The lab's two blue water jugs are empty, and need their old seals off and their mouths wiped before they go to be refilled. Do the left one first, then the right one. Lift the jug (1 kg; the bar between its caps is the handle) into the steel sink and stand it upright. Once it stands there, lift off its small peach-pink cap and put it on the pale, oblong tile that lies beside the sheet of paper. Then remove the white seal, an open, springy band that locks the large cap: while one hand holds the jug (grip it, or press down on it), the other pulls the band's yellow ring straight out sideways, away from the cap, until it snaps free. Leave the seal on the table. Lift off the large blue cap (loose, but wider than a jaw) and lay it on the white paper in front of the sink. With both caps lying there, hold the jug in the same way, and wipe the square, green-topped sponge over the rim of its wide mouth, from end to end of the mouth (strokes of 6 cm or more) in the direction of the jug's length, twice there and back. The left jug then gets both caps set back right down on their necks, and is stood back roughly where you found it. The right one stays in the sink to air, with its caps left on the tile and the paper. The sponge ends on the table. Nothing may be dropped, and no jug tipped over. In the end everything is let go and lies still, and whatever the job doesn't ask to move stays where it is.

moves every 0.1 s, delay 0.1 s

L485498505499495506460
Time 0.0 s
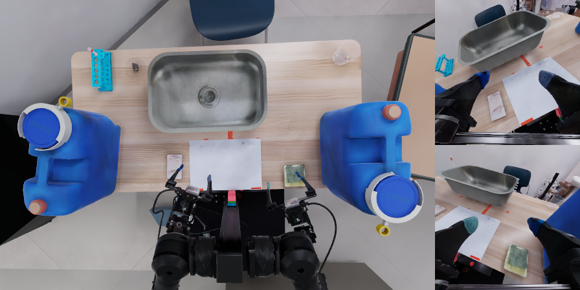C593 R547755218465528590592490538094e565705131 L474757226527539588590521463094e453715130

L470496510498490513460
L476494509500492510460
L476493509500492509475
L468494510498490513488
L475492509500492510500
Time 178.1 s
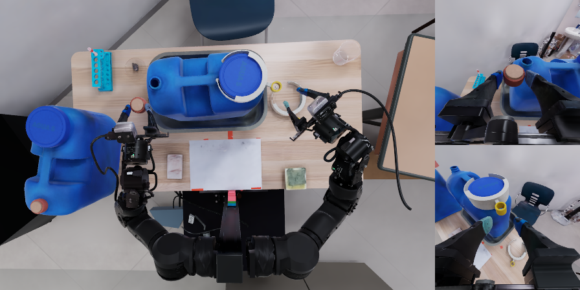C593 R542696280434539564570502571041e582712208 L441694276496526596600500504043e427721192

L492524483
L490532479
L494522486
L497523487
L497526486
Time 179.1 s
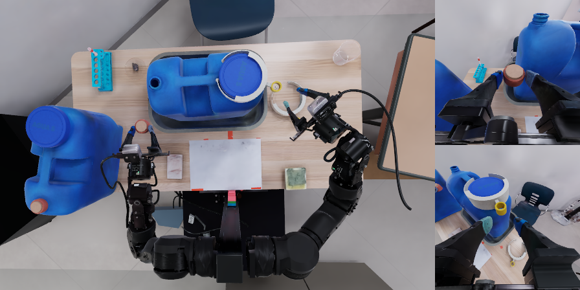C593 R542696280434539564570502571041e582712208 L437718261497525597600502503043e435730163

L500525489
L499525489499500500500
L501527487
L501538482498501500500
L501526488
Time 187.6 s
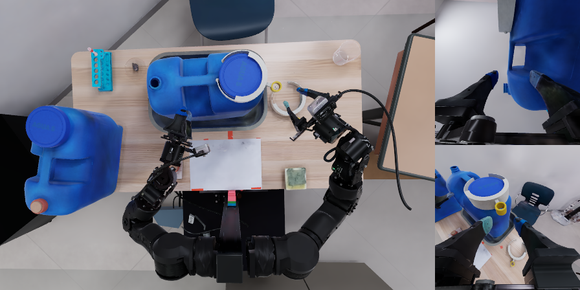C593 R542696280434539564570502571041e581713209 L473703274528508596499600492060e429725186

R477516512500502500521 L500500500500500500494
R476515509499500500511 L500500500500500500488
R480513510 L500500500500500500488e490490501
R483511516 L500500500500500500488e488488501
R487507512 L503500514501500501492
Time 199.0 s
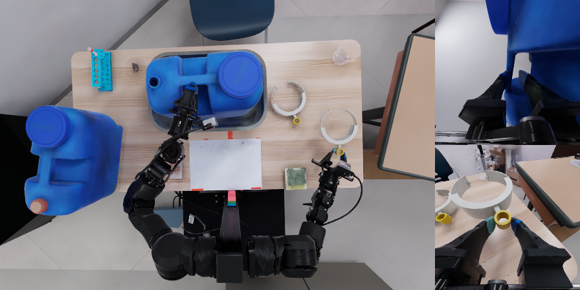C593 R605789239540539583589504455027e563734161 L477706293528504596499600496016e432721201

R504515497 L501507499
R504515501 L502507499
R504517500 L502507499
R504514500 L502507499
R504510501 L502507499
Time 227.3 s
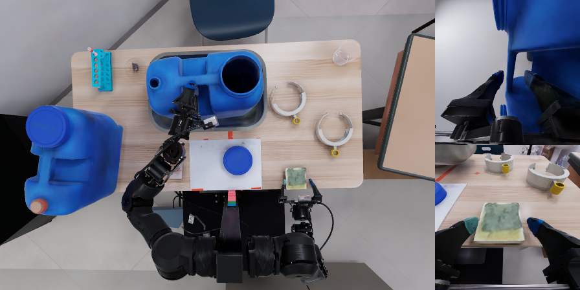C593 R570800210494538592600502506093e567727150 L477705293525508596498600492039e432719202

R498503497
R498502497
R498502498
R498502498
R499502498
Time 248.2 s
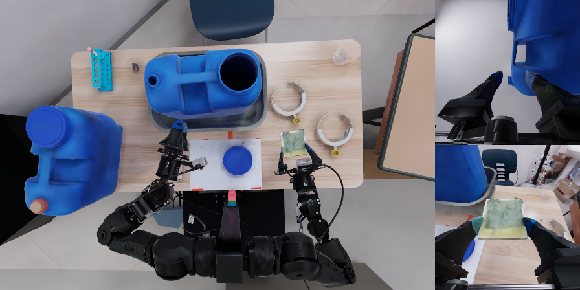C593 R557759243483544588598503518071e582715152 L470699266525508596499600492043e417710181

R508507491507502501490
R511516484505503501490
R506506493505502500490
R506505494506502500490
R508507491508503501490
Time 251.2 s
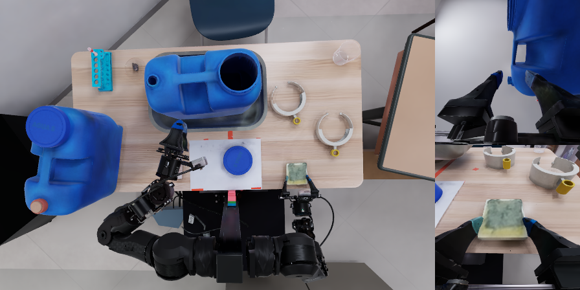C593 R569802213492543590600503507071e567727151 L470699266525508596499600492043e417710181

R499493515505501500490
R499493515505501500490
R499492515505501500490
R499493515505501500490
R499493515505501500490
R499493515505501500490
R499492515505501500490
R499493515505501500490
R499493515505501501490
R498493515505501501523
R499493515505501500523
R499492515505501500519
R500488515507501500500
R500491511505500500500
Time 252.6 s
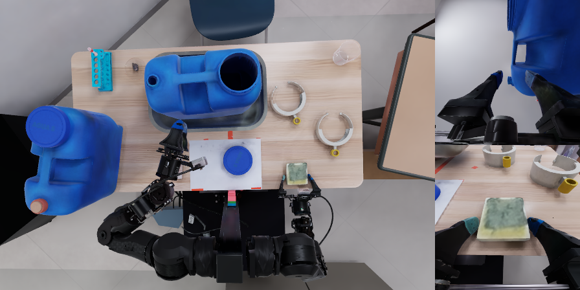C593 R569802215493543590600503507093e567728152 L470699266525508596499600492043e417710181

R499494508504500500500
R500496505
R500497500
R500497495
R501492487
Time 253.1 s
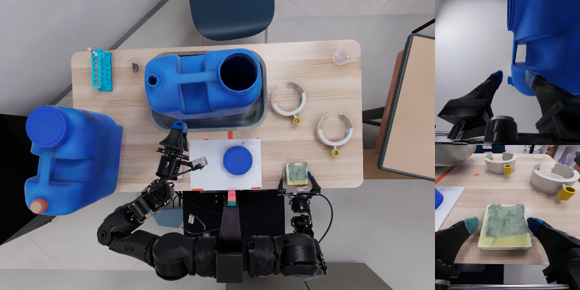C593 R568800217492539592600503507093e567727151 L470699266525508596499600492043e417710181

R502489478
R502485473
R503482473
R502474474
R502469475
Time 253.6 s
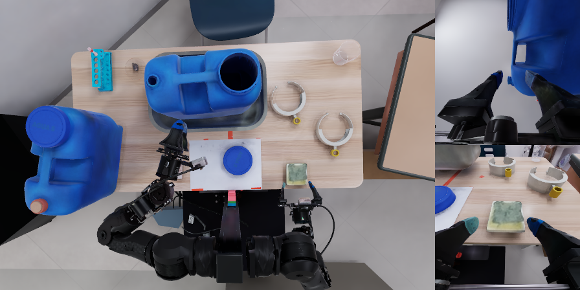C593 R568792206492539592600503507093e569720144 L470699266525508596499600492043e417710181

R502479484
R501492494
hold
R502499501
R502500500
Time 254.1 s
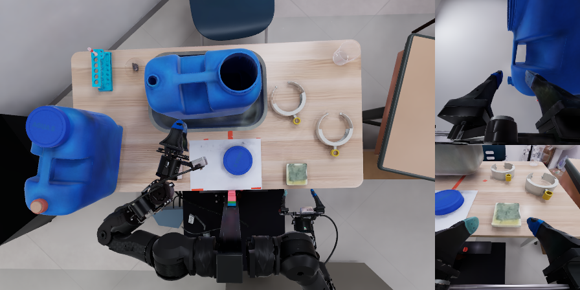C593 R568787202492539592600504507093e570714139 L470699266525508596499600492043e417710181

hold
hold
hold
hold
hold
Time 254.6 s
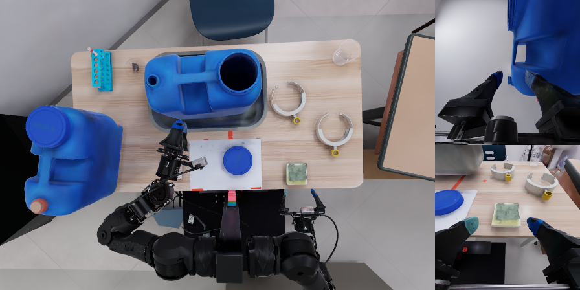C593 R569787202492539592600503507093e570714139 L470699266525508596499600492043e417710181

hold
hold
hold
hold
hold
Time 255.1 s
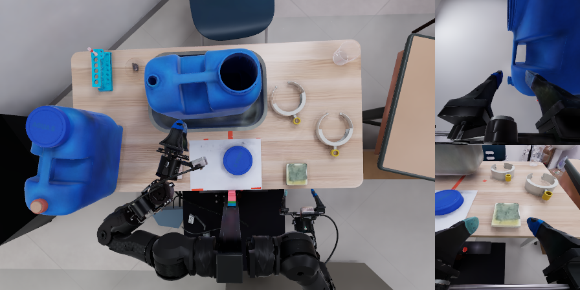C593 R569787202492539592600503507093e570714139 L470699266525508596499600492043e417710181

done
